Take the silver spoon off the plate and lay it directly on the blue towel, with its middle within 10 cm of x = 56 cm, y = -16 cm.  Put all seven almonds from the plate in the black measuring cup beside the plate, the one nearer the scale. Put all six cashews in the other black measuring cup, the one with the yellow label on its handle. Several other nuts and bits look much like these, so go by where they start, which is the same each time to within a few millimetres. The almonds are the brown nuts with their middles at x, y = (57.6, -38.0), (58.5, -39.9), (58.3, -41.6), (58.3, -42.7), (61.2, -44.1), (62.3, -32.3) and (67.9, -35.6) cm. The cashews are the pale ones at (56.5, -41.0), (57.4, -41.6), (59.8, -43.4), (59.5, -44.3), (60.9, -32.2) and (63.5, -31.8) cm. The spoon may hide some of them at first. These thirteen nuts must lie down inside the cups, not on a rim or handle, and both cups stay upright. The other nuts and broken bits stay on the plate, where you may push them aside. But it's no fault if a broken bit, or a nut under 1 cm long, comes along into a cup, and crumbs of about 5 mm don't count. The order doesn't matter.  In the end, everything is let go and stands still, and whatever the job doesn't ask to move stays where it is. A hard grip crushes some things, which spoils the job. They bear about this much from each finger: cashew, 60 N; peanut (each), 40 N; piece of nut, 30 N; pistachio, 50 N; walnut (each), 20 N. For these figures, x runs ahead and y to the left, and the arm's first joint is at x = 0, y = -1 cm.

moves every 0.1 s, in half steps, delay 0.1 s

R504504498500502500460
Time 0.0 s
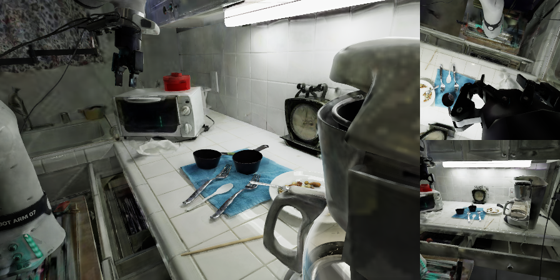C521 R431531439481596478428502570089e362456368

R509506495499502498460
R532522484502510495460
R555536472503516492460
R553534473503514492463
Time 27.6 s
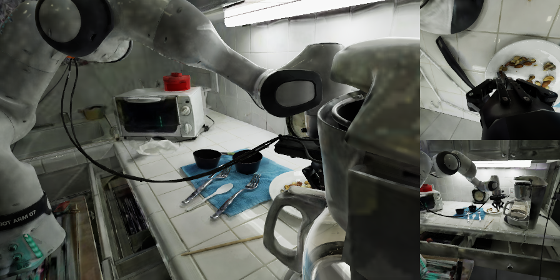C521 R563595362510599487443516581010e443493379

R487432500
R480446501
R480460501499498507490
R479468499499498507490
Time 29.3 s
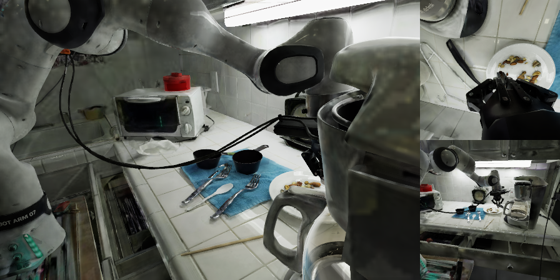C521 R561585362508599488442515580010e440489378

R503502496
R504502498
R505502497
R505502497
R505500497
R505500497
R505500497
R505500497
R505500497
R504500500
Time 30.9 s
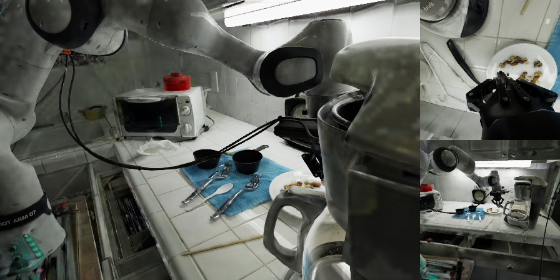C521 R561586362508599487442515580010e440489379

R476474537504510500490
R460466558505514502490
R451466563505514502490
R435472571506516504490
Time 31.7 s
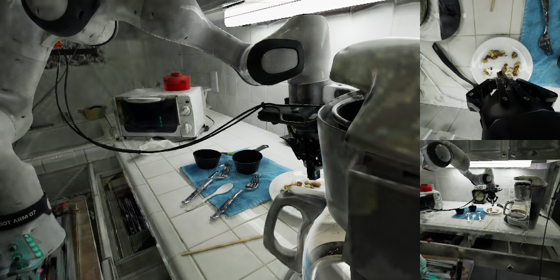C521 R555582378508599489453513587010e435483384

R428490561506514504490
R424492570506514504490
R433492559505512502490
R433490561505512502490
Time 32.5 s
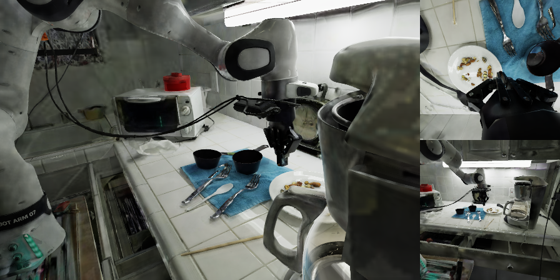C521 R542582397505600492464509593010e427476388

R431492567508512503490
R425492577508514503490
R434492565508512503490
R432490569508514503490
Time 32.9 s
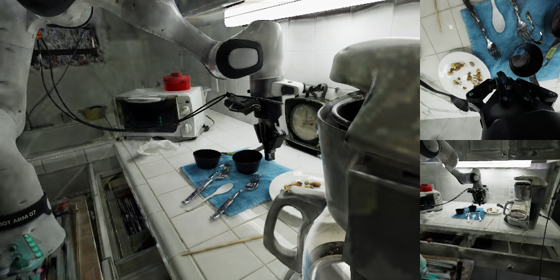C521 R536582406503600493470507595010e423473390

R433490566508516503490
R433492563509514504490
R441498552511516503490
R451506541512520505490
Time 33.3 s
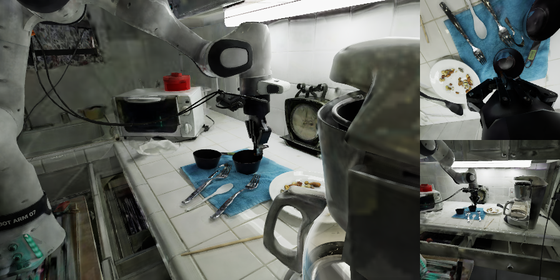C521 R529582415502600494477506597010e420471392

R462518526511518503490
R471526517511512503490
R475530513509508504490
R478528514509506504490
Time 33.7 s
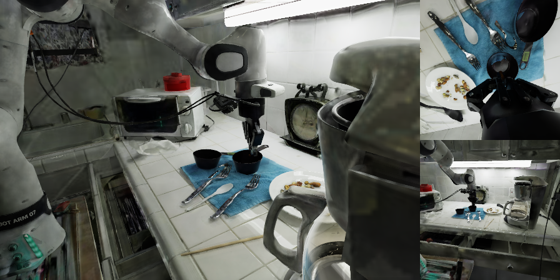C521 R526585418501600496484504599010e419471393

R482526514508504503490
R484524513508504503490
R486522512508504503490
R486522512508502503490
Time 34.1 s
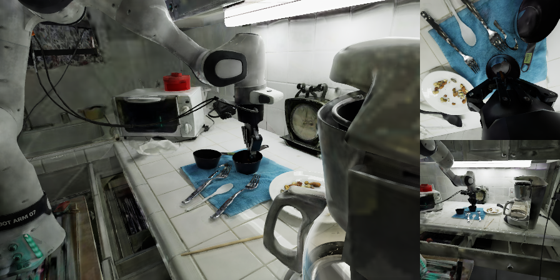C521 R526588418501600497486503599010e420472393

R486520512508502503490
R486516512506502504514
R486510512506502504512
R487504514508502503512
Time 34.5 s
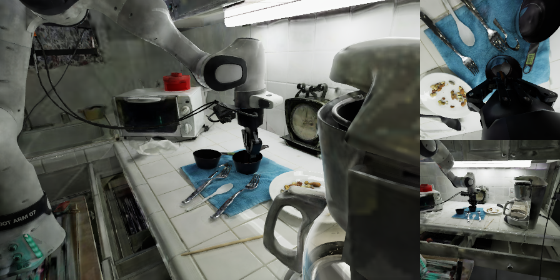C521 R525591418501600497486503599015e421472393

R488502513507502501500
R488500513507502501500
R487500509505500502500
R489498505
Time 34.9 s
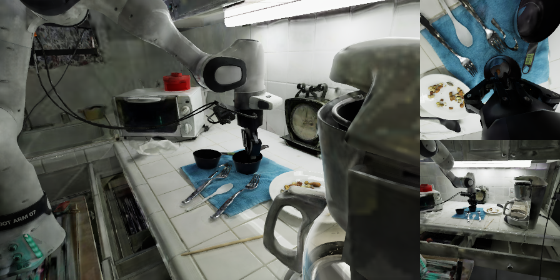C521 R525592419500600498487502599022e421472393

R492496502
R495494498
R496494497
R496494497
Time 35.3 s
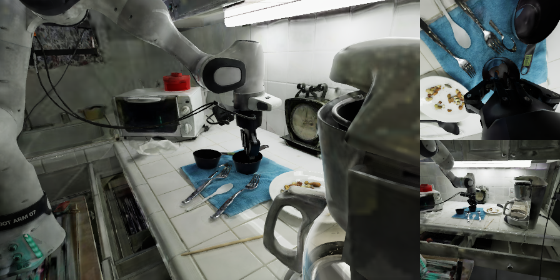C521 R524592420500600500488500599022e421472393

R497496499
hold
hold
hold
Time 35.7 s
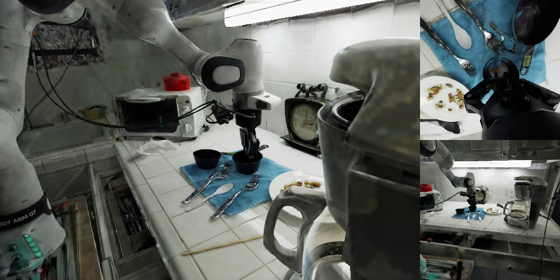C521 R524591419500600500487500599022e420472393

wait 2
R503490501
R503480501
R503454501502504499500
R500430500504508498500
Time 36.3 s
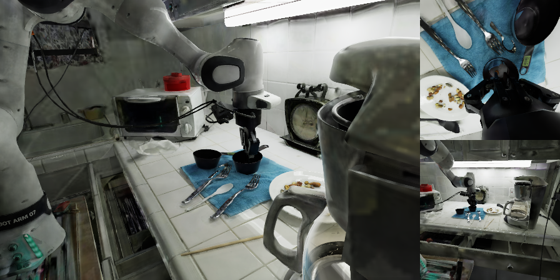C521 R524590420501600500487500599022e420471392

R505434493507516496500
R505450484510526497500
R522474464511530499500
R540492446511532499500
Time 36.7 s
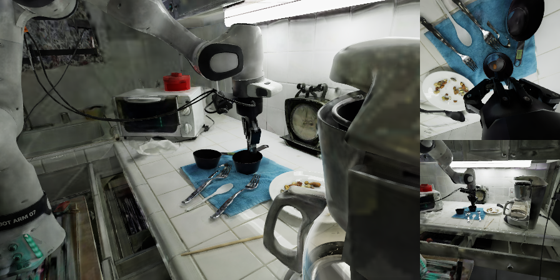C521 R526581419505600505492495600022e417469390

R547500447508528498500
R561504444507526496500
R574504447507524496500
R586508445507524496500
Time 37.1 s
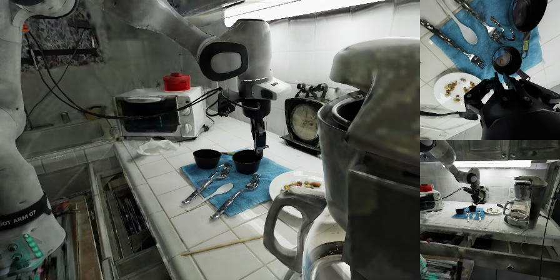C521 R531580411507599511505489599022e418469387

R573510458504518498500
R577512456504516500500
R580512455506516499500
R587510446508518498500
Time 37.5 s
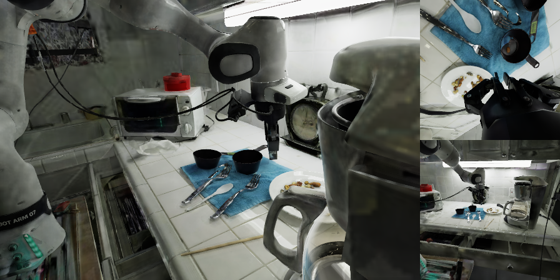C521 R540580403510599514515485598022e422471385

R572512456504514500500
R571512455505514502500
R569512460506514504500
R568512461508514503500
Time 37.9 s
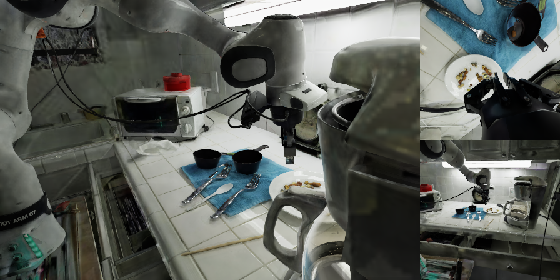C521 R549580396514598517523480595022e427475383

R561512465506512504500
R553518475505508504500
R545520486505506504500
R539522493505504504500
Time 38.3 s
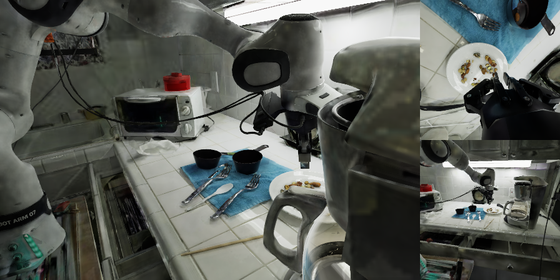C521 R556580390517597520529476593022e432479381

R534520496503504505500
R530520498503504505500
R528518497504502507500
R522516500504502507500
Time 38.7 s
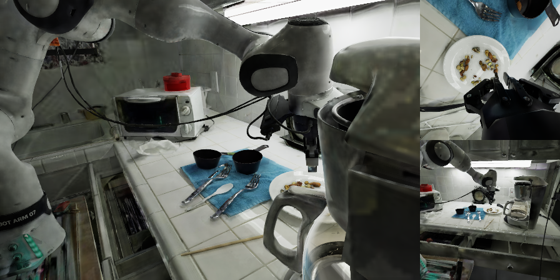C521 R560582388518596521531474591022e435482381

R521516502501502506500
R521518505501500506500
R515516508501500506500
R511514508501500506500
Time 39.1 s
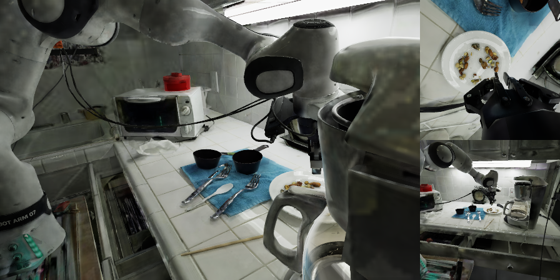C521 R563583387518596521532474591022e437484381

R508512507501500506500
R505510506501500506500
R505510506501500506500
R505510506501500506500
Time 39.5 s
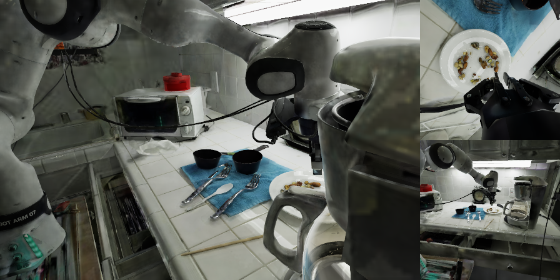C521 R563584387518596522532474591022e437485381

R507508505
R506506504
R505502502
hold
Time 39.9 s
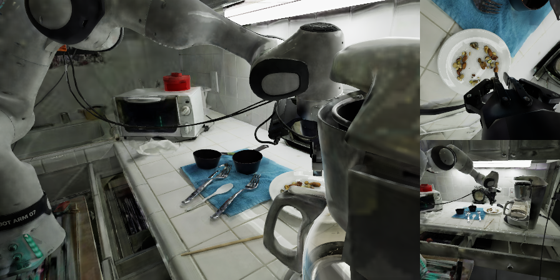C521 R564585388516596522532474591022e439487381

hold
hold
hold
hold
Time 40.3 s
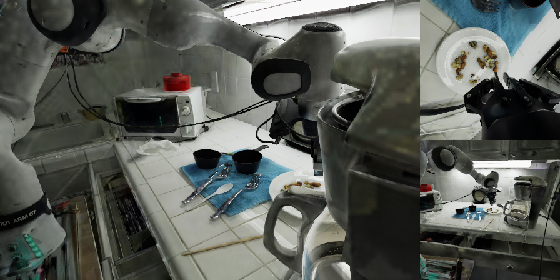C521 R564585388516596522533474591022e439488381

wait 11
R497504499
R497506499
R499516498
R501524497
R504530498
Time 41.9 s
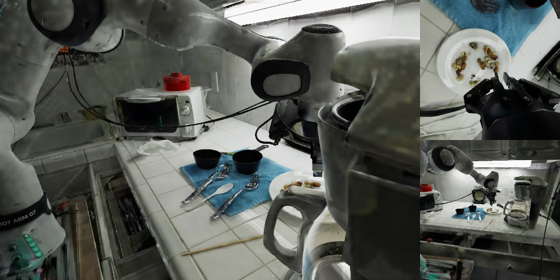C521 R563586388515596522533474591022e439488381

R509532500
R513528500
R518528500
R521528501
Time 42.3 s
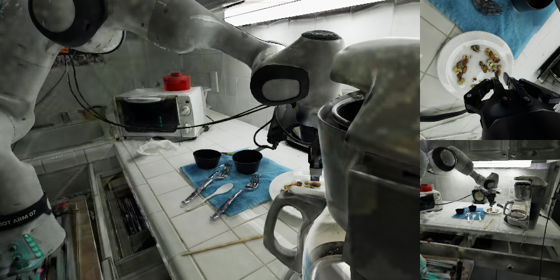C521 R562589388513597522534475591022e440488381

R523528502499500494500
R523526502499500494500
R523524502501500493500
R526522502501500493500
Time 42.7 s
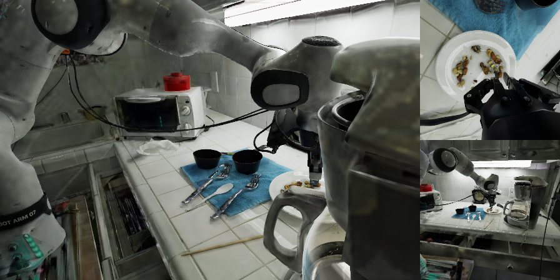C521 R562591388512597522534475591022e440489381

R524516503501498493500
R524514503501498493500
R524510503501498493500
R526510502501498493500
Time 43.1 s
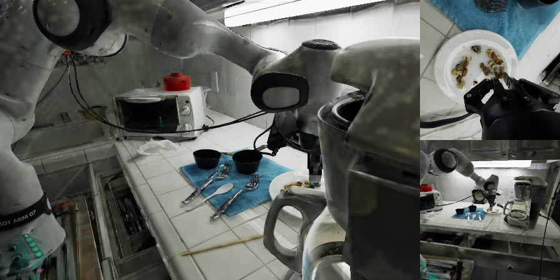C521 R562593388512597521534476591022e441490381

R526508502501498493500
R526508502501498493500
R523508502501498493500
R517508503
R510504502
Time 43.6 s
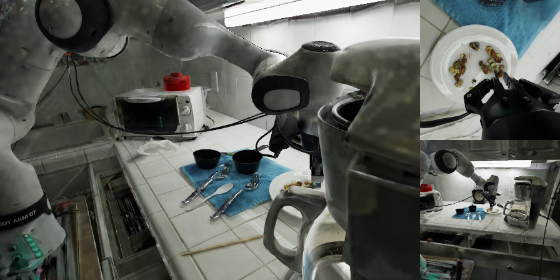C521 R564593388515597521533475591022e441491381

R505500502
hold
R500496500
hold
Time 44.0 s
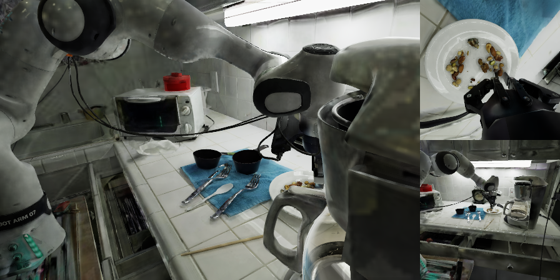C521 R565594388516596522533474591022e442492381

hold
R496500500
R496500500
R496500500
R496500500
R496500500
R496500500
R496500500
R496500500
R496500500
R496500500
R496500500
R496502502
R496506502
R498508501
R498512501
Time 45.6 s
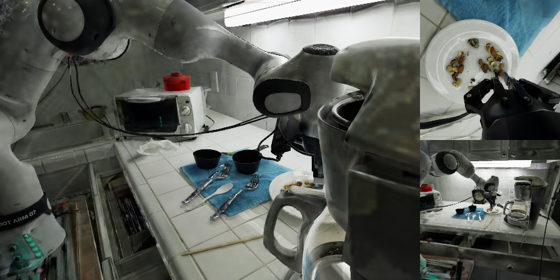C521 R565594388515596522533474591022e442492381

R501510502
R501510502
R501512502500500500477
R501514502500500500477
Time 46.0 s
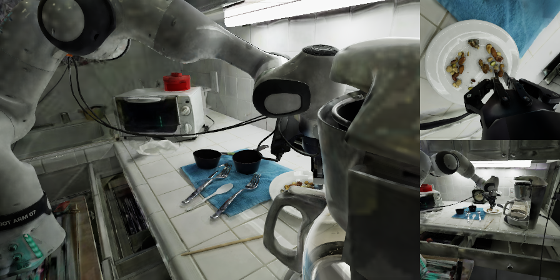C521 R565595388515596522533474591021e442492381

R501514502500500500481
R503514501500500500488
R503514501500500500488
R503514501500500500488
R503512501
R503512501
R503496501
R503480501
R503460501
R503438501
R502434499
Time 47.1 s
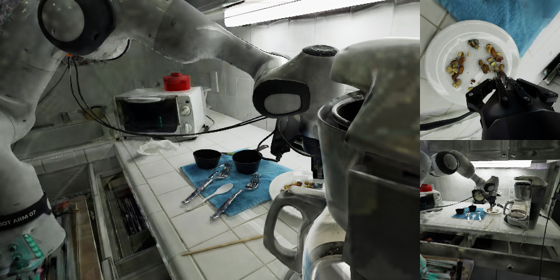C521 R565594388516596522533474591012e442492381

R497436499
R494452496
R493466495
R493476495
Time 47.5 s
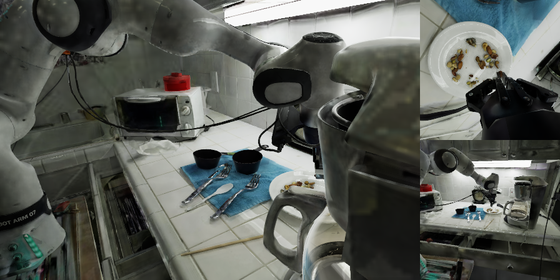C521 R566588389517596523532472591012e441490380

R492480493
R494482492
R496484493
R497492495
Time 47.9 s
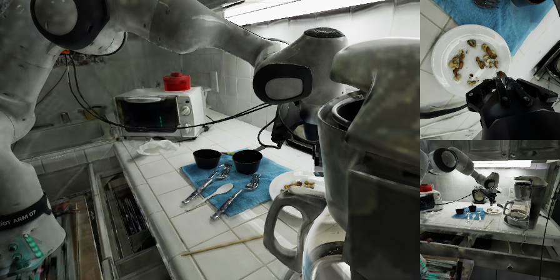C521 R565586389516596523532473591012e440489380

hold
hold
R500504500
R501504502
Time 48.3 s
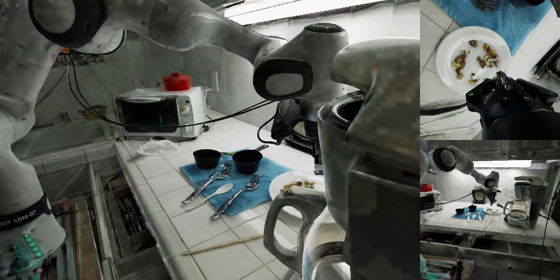C521 R565585388515596522533474591012e440489380

R501504502
R501504502
R501504502
R501504502
hold
R502504499
R501504497
R501502497
hold
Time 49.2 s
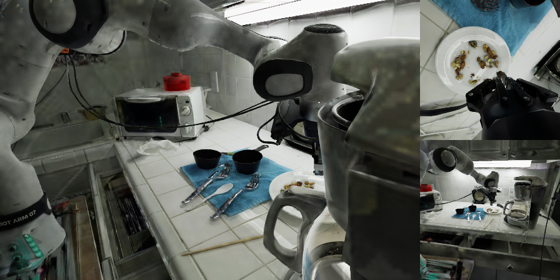C521 R565586388515596522533474591012e440489380

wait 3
R497492504498504501490
R491484509498506501490
R468474525496514506490
R446466539496518509490
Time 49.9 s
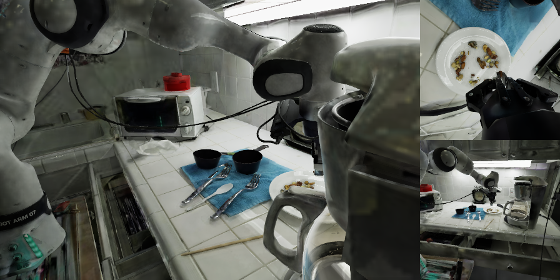C521 R565585388515597521535475590012e439488381

R439466538496518509490
R422472544496518509490
R408480545497520511490
R400486546497520511490
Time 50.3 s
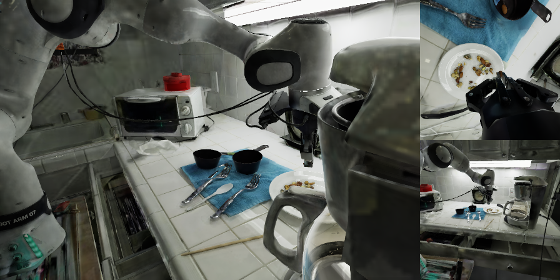C521 R559582395512598517544479587012e435484385

R421490534496516506490
R422490536496516505490
R420492536496518505490
R411492545496520505490
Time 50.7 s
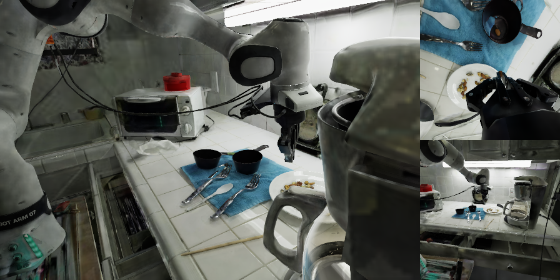C521 R548582402508599513552484584012e429478388

R429492536496514502490
R425490538496516502490
R422490540496518502490
R414492546495520503490
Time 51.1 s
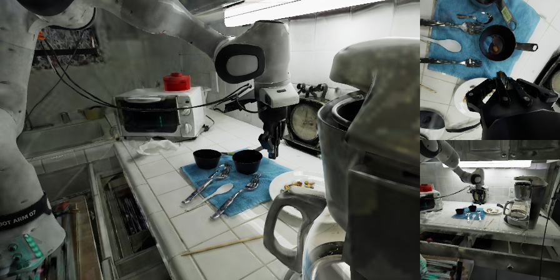C521 R539582408506599510560489579012e423474391

R431492535496514502490
R428490539495518503490
R429490536495520503490
R436492533495520503490
